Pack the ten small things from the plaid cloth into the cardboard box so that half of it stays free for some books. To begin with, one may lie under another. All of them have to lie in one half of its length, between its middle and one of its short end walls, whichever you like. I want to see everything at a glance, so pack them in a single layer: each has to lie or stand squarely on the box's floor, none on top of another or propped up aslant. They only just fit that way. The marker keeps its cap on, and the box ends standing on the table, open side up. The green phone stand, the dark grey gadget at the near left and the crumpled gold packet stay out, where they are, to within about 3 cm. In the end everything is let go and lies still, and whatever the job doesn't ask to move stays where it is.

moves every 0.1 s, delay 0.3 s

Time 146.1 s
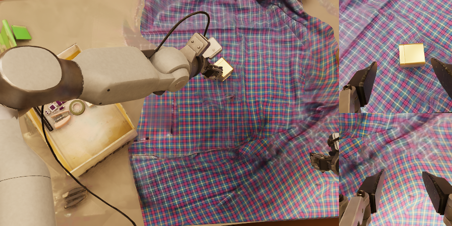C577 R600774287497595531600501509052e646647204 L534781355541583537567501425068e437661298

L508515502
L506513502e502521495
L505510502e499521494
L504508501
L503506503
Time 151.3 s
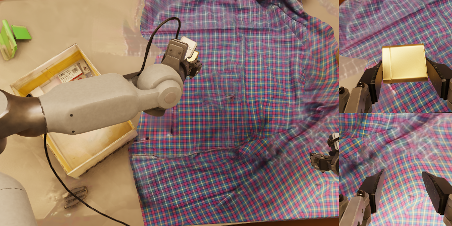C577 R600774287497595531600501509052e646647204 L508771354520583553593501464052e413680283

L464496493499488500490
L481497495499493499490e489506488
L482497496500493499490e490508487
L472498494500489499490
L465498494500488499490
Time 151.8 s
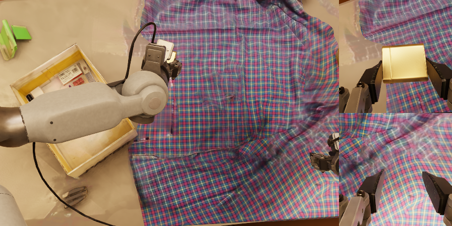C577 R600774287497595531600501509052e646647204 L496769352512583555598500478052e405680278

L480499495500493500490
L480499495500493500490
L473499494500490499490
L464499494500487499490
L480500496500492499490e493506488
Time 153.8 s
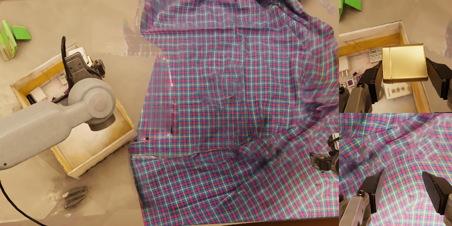C577 R600774287497595531600501509052e646647204 L439768345475583550590500544052e386680258

L485500498500494499490
L488501498500495499490
L490500499500496500490
L492501498
L492500499500497500490
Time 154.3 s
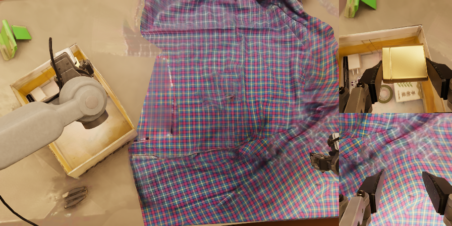C577 R600774287497595531600501509052e646647204 L431768344471583548585500552052e384679255

L491501499500497500490
L492501499500497500490
L495501499
hold
hold
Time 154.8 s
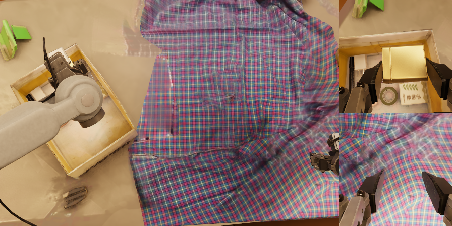C577 R600774287497595531600501509052e646647204 L428768344468583547583500556052e384679254

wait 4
L487500498500499500490
L474500496500497500490
L467509494
L470518495500498500490
L471521493
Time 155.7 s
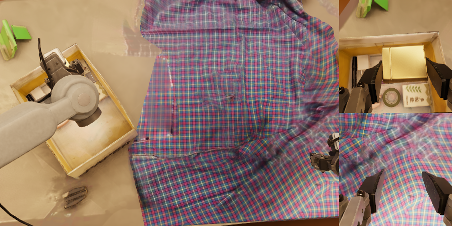C577 R600774287497595531600501509052e646647204 L422768343467583546581500558052e382678252

L480527495
L488533497
L492537496
L493537500
L493537503e511521502
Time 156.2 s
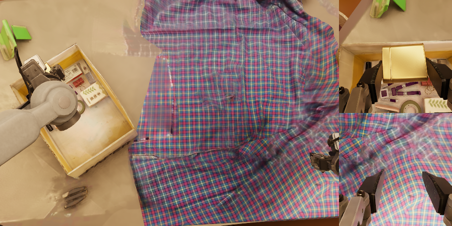C577 R600774287497595531600501509052e646647204 L411779342467583545580499560052e380679248

L495526503e508517501
L497521500
L499521502
L501520500
L499516498
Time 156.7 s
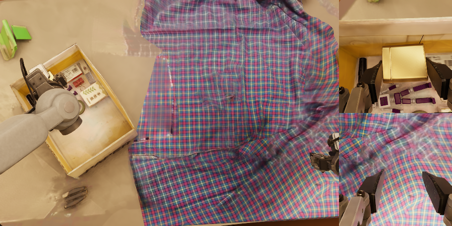C577 R600774287497595531600501509052e646647204 L408794343466583545580500560052e384686249

L500509500
L500507500
L501504500500500500514
L500502500500500500506
hold
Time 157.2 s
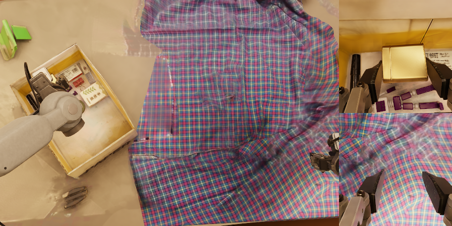C577 R600774287497595531600501509052e646647204 L409801343466583545580500560052e386689250

hold
hold
hold
hold
L501493500
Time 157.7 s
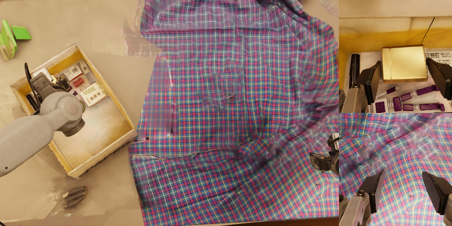C577 R600774287497595531600501509052e646647204 L409801343466583545580500560057e386688249

L501487500
L500477501
L501470502
L501460503
L503454503e489487488
L502469503e493494491
L503489502
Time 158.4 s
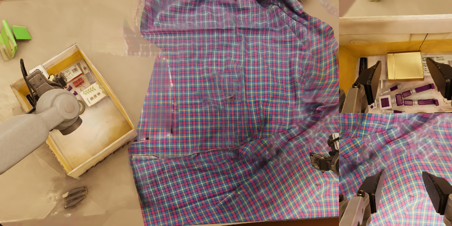C577 R600774287497595531600501509052e646647204 L408790342466583544580501561057e383685248

L501501498
hold
hold
L505500488498501499460
L510500478497501498460
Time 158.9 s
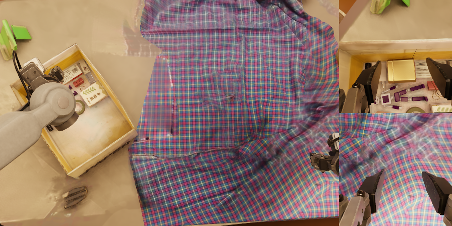C577 R600774287497595531600501509052e646647204 L409783343466583545580500560057e380682245

L514501470496501497460
L517502467496501496474
L516502469496501497487
L515505469496502497500
L516509468496502496500
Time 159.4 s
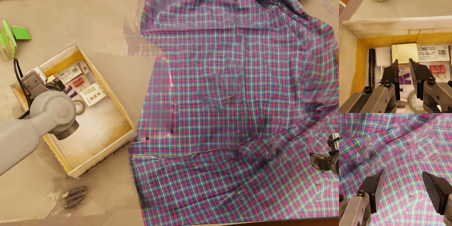C577 R600774287497595531600501509052e646647204 L413783330470586540581500559001e378680241

L514511469496501496500e497503486
L514518473498500498500e501509490
L511524477
L511526478
L507529485
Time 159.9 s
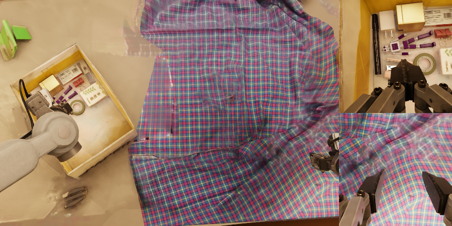C577 R600774287497595531600501509052e646647204 L419787317474589537581500558000e377681237

L503529492
L501527494
L500520496
L500517498
L499514500
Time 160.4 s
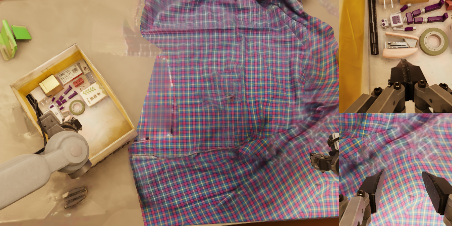C577 R600774287497595531600501509052e646647204 L422801311475590536582500558000e379686236

L499512500
L499509501e503508497
L498505502e502505496
L497502504
L497500506
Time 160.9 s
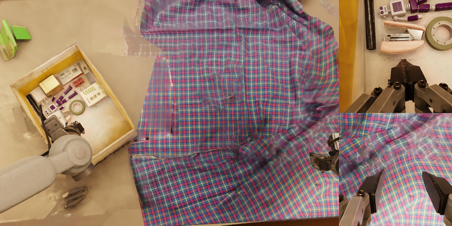C577 R600774287497595531600501509052e646647204 L422807310475590536582500558000e381690237

L497500506
L497499507
L497499507
L498499505
L499499503
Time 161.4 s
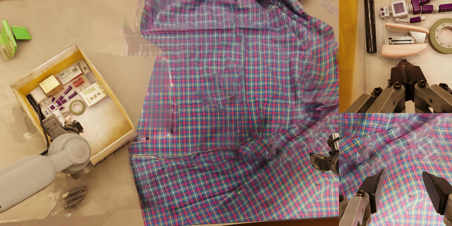C577 R600774287497595531600501509052e646647204 L420808311474590536582500558000e381691236

L500499503
L500499503
L500499502
hold
hold
hold
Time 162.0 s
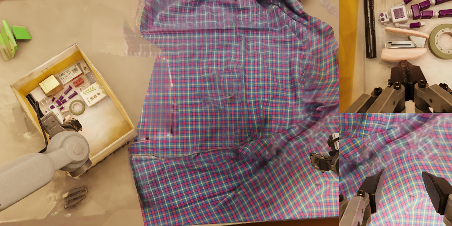C577 R600774287497595531600501509052e646647204 L420808313475590536582500558000e381690236

L503498497
L506497493
L505483494
L502471494
L501457500
L502450502
L504446505501501500540
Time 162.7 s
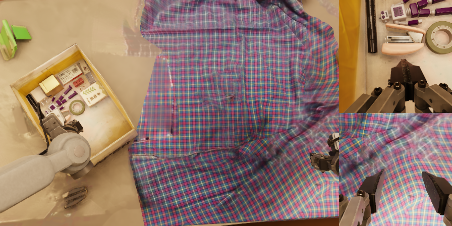C577 R600774287497595531600501509052e646647204 L421802310474590535581500558000e380687235

L506446506501501500540
L508447511501501499540e495488496
L509449515501501499540e497493500
L512451521501500500540
L515454525501500500540
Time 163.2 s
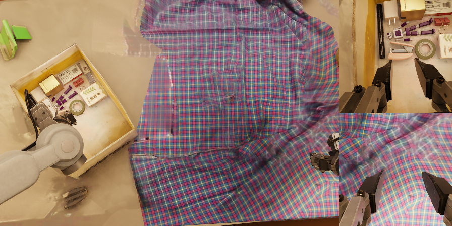C577 R600774287497595531600501509052e646647204 L422776312474590535582501558041e375679235

L519455530502500499532
L517457530502500500519
L511474520501501500508
L503491508e501495507
L498500499e499495502
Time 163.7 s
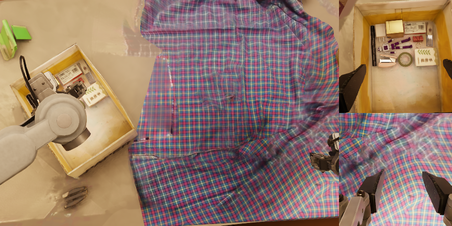C577 R600774287497595531600501509052e646647204 L430754323474590535582501558099e377678240

L498501499
hold
hold
hold
hold
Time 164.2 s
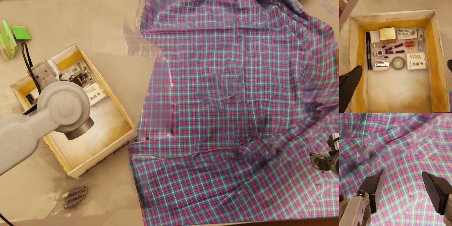C577 R600774287497595531600501509052e646647204 L431751325475590536582500557101e378678244

hold
hold
hold
hold
hold
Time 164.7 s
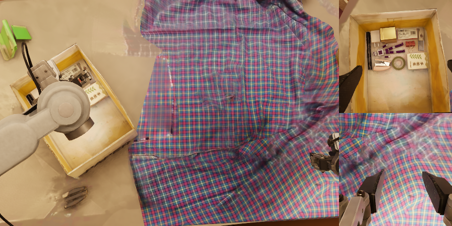C577 R600774287497595531600501509052e646647204 L431752325475590536582500557101e378678244

hold
hold
hold
hold
hold
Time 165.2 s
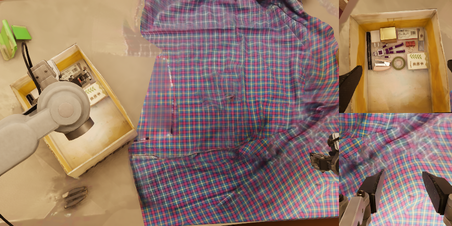C577 R600774287497595531600501509052e646647204 L431752325475590536582500557101e378678244

done
